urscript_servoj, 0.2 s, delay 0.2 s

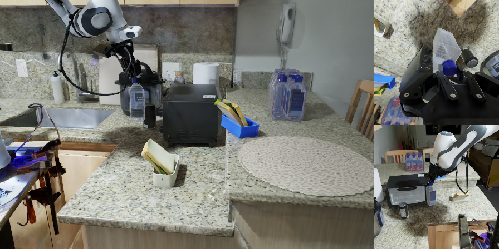R joints 14 -2 21 -141 -3 159 12, 460 322 282, 29 15 -94, -46 89 0, 31. Camera 516 -901 512, 12 94 -33, 99 -12 0
servoj([0.2526, -0.0399, 0.3614, -2.4526, -0.0576, 2.7727, 0.2015])
rq_move(162)

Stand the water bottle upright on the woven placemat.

servoj([0.2470, -0.2034, 0.2847, -2.5409, 0.0668, 2.7140, 0.0751])
rq_move(255)
